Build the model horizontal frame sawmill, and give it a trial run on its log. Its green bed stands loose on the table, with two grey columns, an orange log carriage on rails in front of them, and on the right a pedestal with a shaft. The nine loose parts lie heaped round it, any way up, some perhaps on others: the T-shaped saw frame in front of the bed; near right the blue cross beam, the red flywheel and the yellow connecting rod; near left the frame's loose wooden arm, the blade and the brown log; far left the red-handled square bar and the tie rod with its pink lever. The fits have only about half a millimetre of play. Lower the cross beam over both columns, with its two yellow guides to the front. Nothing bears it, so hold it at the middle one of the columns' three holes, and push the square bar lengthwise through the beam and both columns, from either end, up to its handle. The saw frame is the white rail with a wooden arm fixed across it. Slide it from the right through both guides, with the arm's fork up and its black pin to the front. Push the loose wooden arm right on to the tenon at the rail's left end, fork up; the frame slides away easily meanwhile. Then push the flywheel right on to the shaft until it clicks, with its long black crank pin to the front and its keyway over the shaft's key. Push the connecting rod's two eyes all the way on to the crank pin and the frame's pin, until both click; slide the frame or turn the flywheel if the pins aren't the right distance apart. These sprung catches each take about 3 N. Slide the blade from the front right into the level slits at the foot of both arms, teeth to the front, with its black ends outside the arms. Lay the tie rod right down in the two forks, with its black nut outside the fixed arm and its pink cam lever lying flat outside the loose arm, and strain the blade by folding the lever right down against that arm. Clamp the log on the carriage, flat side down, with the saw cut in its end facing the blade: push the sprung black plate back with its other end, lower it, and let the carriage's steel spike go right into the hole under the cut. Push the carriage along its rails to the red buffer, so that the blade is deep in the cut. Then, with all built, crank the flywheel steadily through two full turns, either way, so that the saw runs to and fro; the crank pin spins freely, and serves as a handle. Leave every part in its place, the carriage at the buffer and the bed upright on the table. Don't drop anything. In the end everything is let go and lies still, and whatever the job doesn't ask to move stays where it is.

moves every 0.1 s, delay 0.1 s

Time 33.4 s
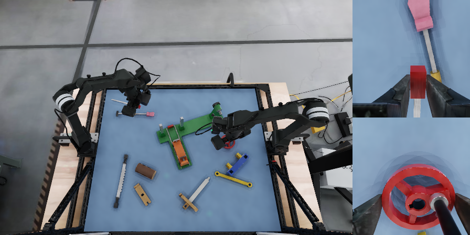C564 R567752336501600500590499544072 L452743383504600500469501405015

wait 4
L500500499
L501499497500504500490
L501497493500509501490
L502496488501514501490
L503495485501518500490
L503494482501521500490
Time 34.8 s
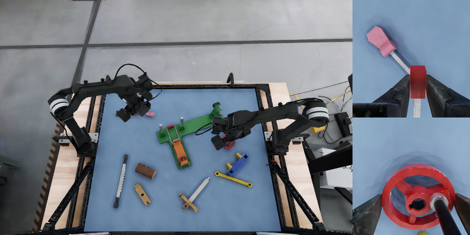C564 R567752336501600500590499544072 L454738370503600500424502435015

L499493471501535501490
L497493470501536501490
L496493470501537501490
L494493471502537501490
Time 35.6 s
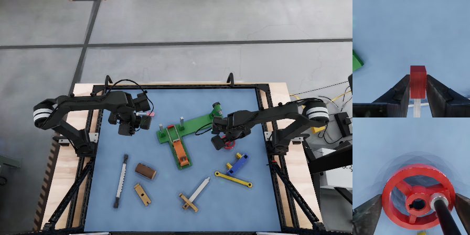C564 R567752336501600500590499544072 L451733349503600500403503526015

L489496477502535501490
L489496478502533500490
L489497480501531501490
L489498483501529501490
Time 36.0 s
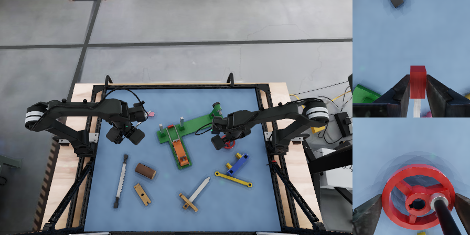C564 R567752336501600500590499544072 L447731340502600500426502568015

L490498485501527501490
L491499487501524500490
L492500489501519500490
L493500492501515500490
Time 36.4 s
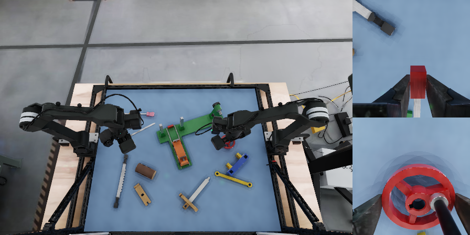C564 R567752336501600500590499544072 L443730334501600500455501589015

L495500494500511501490
L497499497500507500490
L499500498500503500490
hold
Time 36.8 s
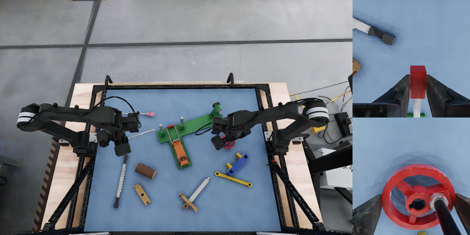C564 R567752336501600500590499544072 L441730332501600500468500595015

hold
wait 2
R500502500
R499504501
R500506501
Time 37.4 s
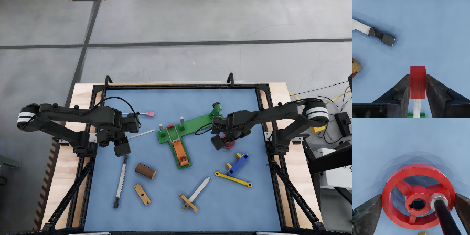C564 R567752336501600500590499544072 L441730332501600500468500595015

R501506500
R501506500501500500490
R500504500
R500504500
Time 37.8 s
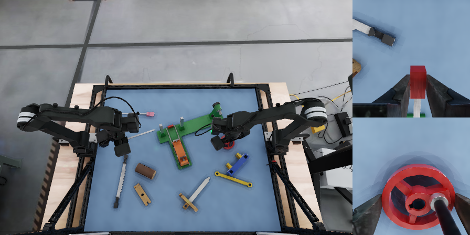C564 R567755336501600500590499544072 L441730332501600500468500595015

R500504500
R501503500
R501502500
hold
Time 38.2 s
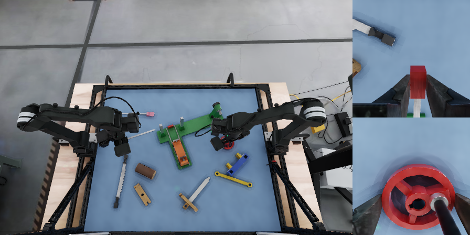C564 R567756336501600501590499544072 L441730332501600500468500595015

hold
hold
R501500500500500500514
R500500500500500500509
R500500500500500500508
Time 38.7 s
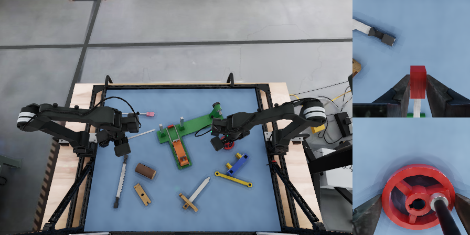C564 R567756336501600501590499544078 L441730332501600500468500595015

hold
hold
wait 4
R500495500
R500490500
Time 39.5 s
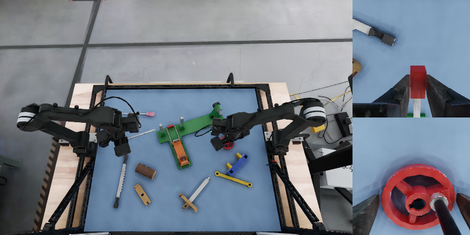C564 R567755336500600501590499544079 L441730332501600500468500595015

R501480500
R501473500
R501473500
R501477500
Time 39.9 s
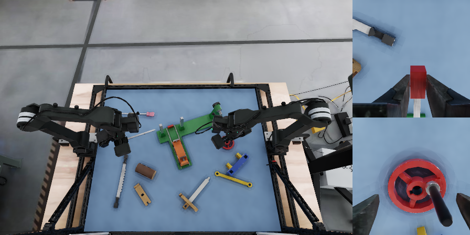C564 R567748337501600501590499544079 L441730332501600500468500595015

R500487499
R500496500
hold
hold
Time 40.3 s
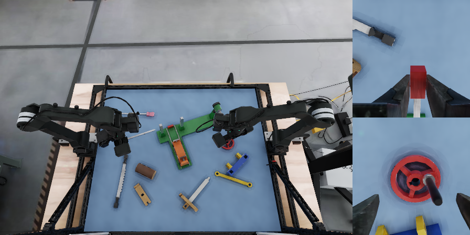C564 R567743336501600501590499544079 L441730332501600500468500595015

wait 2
R500490499500499500472
R501480498500498499472
R500479493500492497482
R499485490500487496500
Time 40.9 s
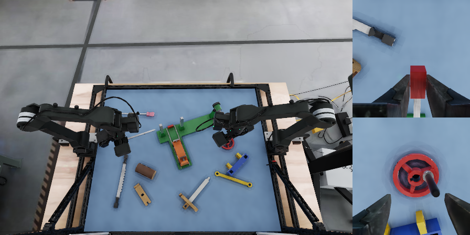C564 R567737335503600501588498548052 L441730332501600500468500595015

R499493486499483495500
R499498485499482494500
R499500484499481493500
R499499485499482494500
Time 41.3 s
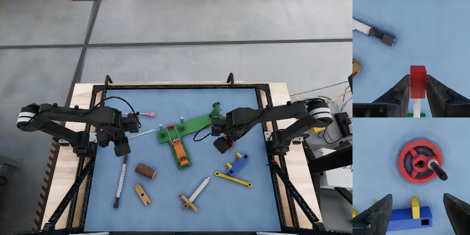C564 R566736331509600501575493565052 L441730332501600500468500595015

R499500485499482494500
R499500484499481494500
R499499484499480493500
R499500484499480493500
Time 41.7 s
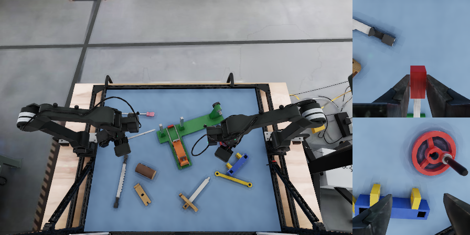C564 R565735324518598503552488585052 L441730332501600500468500595015

R498500484499481494500
R499500484499481494500
R499499485499481494500
R499499485499482493500
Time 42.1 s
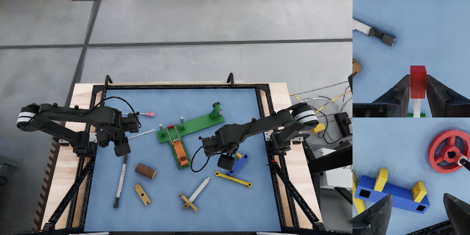C564 R565736318524597506530486594052 L441730332501600500468500595015

R498500485500482494500
R499500485499481494500
R499500485499480493500
R499499484499480493500
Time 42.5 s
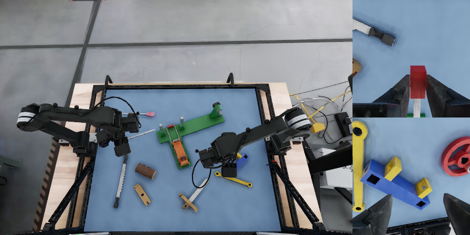C564 R564736312531594513500486599052 L441730332501600500468500595015

R499500484499481493500
R498500485499481494500
R498500485499481494500
R499500486500482494500
